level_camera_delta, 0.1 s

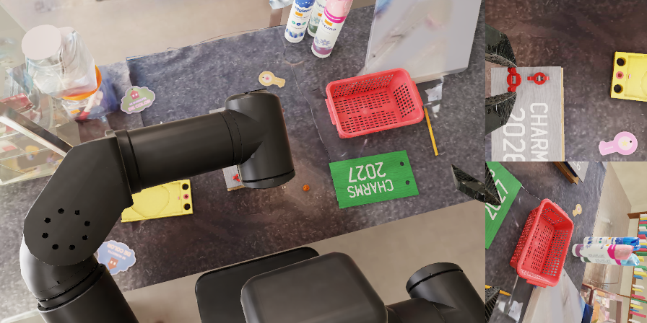R 461 737 224, -48 57 67, 81 -1 59, 95. L 15 811 200, 0 100 0, -23 0 97, 33. Camera 931, 0 97 26, 100 0 0

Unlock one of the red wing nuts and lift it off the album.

L449496491500500500489
